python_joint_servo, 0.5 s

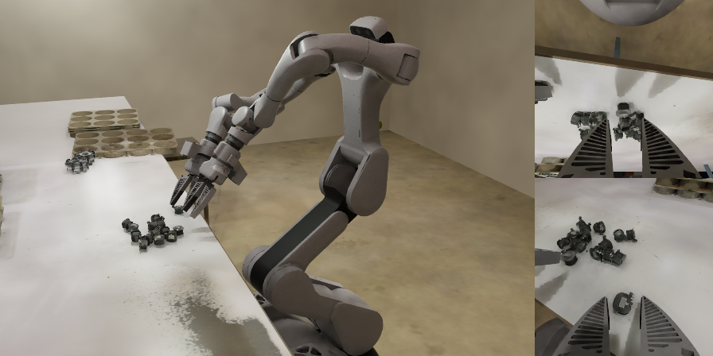R joints -73 -49 -17 -115 71 -62 -24, 332 -209 32, 61 22 -76, 33 -94 0, 54. L joints -25 -5 140 -98 10 27 -45, 357 -46 74, 64 2 -77, -2 100 1, 52. Base. Camera 993 1580 814, -46 -82 -34, -87 49 0
right.servo_j([-1.276, -0.856, -0.294, -2.007, 1.234, -1.081, -0.413])
right.gripper.move(0.054)
left.servo_j([-0.437, -0.084, 2.442, -1.714, 0.178, 0.473, -0.786])
left.gripper.move(0.052)
base.move(0.000, 0.000, 0.000)

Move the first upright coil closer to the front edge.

right.servo_j([-1.281, -0.929, -0.255, -2.076, 1.405, -1.101, -0.511])
right.gripper.move(0.055)
